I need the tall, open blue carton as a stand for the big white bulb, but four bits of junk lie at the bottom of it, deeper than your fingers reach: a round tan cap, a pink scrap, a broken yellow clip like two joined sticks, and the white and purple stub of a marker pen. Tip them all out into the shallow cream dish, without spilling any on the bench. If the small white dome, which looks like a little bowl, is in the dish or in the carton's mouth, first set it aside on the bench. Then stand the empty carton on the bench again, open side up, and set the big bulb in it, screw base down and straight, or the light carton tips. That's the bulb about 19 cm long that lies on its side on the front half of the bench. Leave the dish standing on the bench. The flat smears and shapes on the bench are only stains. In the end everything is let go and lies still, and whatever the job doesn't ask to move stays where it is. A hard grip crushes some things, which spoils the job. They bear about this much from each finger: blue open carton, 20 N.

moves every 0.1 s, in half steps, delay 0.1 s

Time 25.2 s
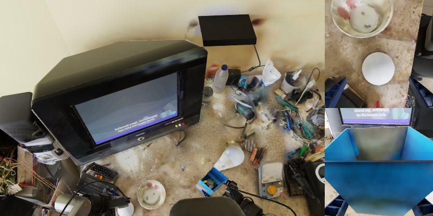C560 R548785315431534564569505573082e605730212 L451801291545588511524500403101e403715226

hold
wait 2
R495500503502498499500e500502504
R480502510505492497500e496510516
R459504518512484493500e492522533
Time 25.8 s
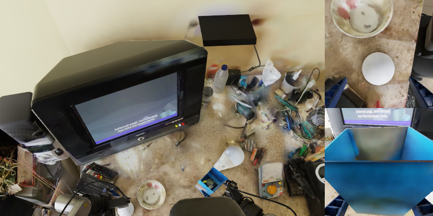C560 R547785316430534562567502574082e605731214 L451801291545588511524500403101e403715226

R434504526520476490500e485532549
R415504533523468488500e480538566
R396502538528462485500e473540582
R381498540535456481500e467538595
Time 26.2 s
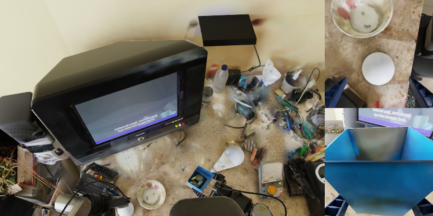C560 R532787321421533551549483586082e602737226 L451801291545588511524500403101e403715226

R370494537540450480500e461532608
R365490536545446477500e454524617
R363490530547444474500e449514623
R367486525551440471500e444502623
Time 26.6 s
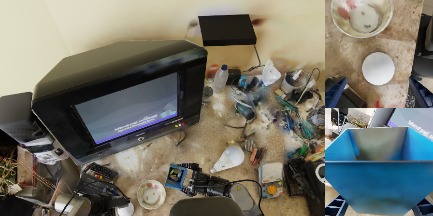C560 R506787327411536529508450586082e593741248 L451801291545588511524500403101e403715226

R377486521552438470500e439490622
R389486521554440469500e437478619
R404488519553442468500e438468609
R420488519552446466500e438460599
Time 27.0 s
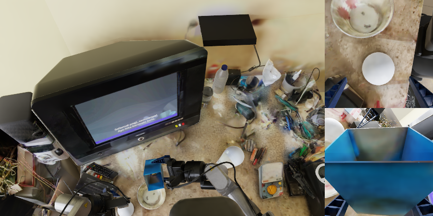C560 R484786330414551507461426555082e582738270 L451801291545588511524500403101e403715226

R435488524548450468500e440456586
R451488523545454470500e443454572
R465488526539462472500e451456558
R475488525530470477500e460460546
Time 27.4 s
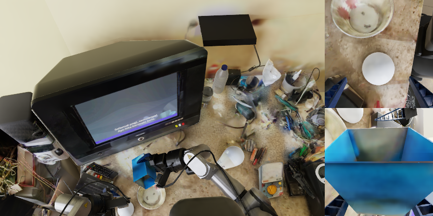C560 R475785335427568500433427513082e572730285 L451801291545588511524500403101e403715226

R482488520523478484500e470468532
R488492512515486491500e483482518
R495496503505494497500e491492508
hold
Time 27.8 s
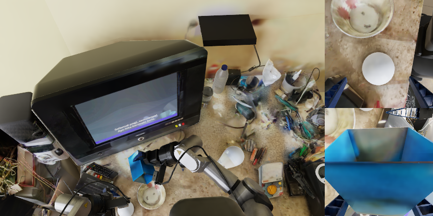C560 R473783338432573501427432498082e567726290 L451801291545588511524500403101e403715226

hold
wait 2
R500506496508500502500
R500512493515500505500
R506522487523500507500
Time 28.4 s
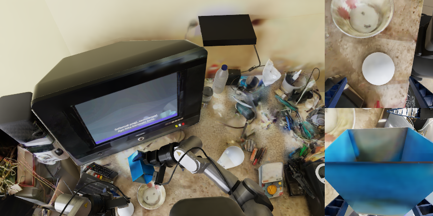C560 R472784337431572504428431494082e569728288 L451801291545588511524500403101e403715226

R511526487530500510500
R508520483519500507500e536520475
R510516482519500507500e538516474
R508508483531498509500
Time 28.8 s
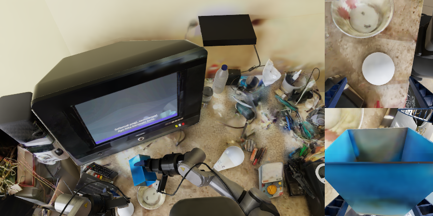C560 R473787336426565517432429481082e577734280 L451801291545588511524500403101e403715226

R511508472532500511500
R510500470531500512500
R511498472528500511500
R509498473527500509500
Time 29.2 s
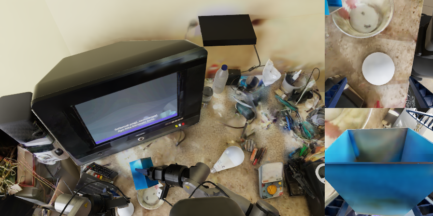C560 R475787332422554531438430464082e583738271 L451801291545588511524500403101e403715226

R509500476524500509500
R507498477521500508500
R509500480521500508500
R506498480520500509500
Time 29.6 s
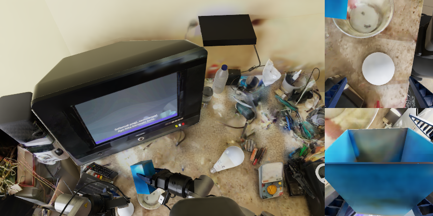C560 R476785328418542540443434451082e587741263 L451801291545588511524500403101e403715226

R509500480520500506500
R511500479520500506500
R511498479520500506500
R509500480518500506500
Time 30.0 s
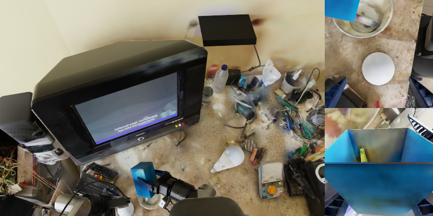C560 R477784325416530546446439441082e589742259 L451801291545588511524500403101e403715226

R506500487511500503500
R507498484514500503500
R508490483519500507500
R510490478520500506500
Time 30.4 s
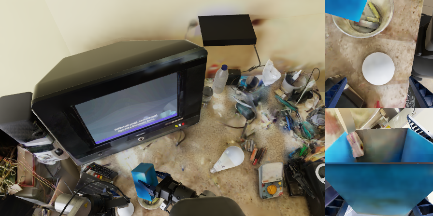C560 R478782322415521549449444435082e590742256 L451801291545588511524500403101e403715226

R510486478520500506500
R510486478518500506500
R509490480516500504500
R506496487508500502500
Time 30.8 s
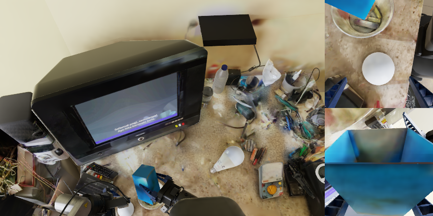C560 R480778318415510551451452427082e591742254 L451801291545588511524500403101e403715226

R503502493
hold
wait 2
R504474500497502502500
R506448499490502504500
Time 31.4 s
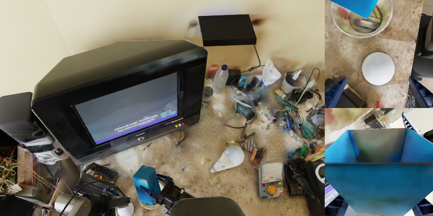C560 R480777317415511551451452428082e593742252 L451801291545588511524500403101e403715226

R515458502480504510500
R524486501470506512500
R528506499464508510500
R526502500465508512500
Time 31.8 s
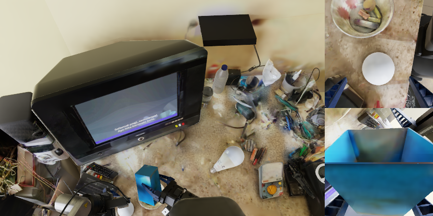C560 R484772317416515552452435441082e596741248 L451801291545588511524500403101e403715226

R526502500465508512500
R527502502465508512500
R526502500463508513500
R526504500465508512500
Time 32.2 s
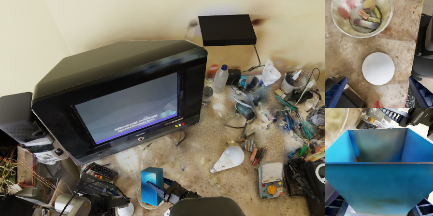C560 R488773317417521551457418463082e599740244 L451801291545588511524500403101e403715226

R526504500465508512500
R527504502465508512500
R527502502465506512500
R526502500465506512500
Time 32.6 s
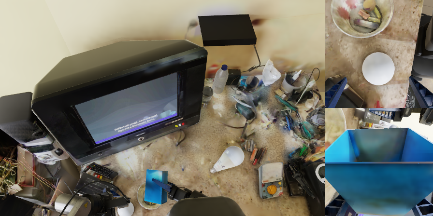C560 R493774316417527549464408489082e602739241 L451801291545588511524500403101e403715226

R526502500467508511500
R524504501465508512500
R525504503465508512500
R527504502467508511500
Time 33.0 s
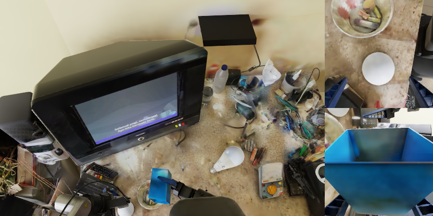C560 R498775316417532545472405515082e604738240 L451801291545588511524500403101e403715226

R526506500465508512500
R526510500465508512500
R525514503467506511500
R525518503467506511500
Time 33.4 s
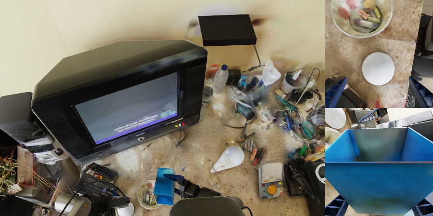C560 R503777316416535541482410540082e606737240 L451801291545588511524500403101e403715226

R519514505480504505500
R516516504483504506500
R517520501475506508500
R518520503478506506500
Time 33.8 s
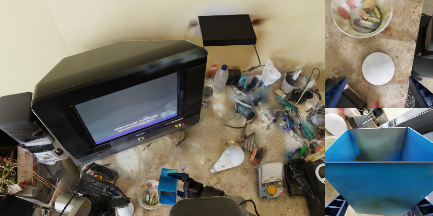C560 R506780316415537537489418556082e608735241 L451801291545588511524500403101e403715226

R518518503478504506500
R520522502474504507500
R519520505478506506500
R518518503478506506500
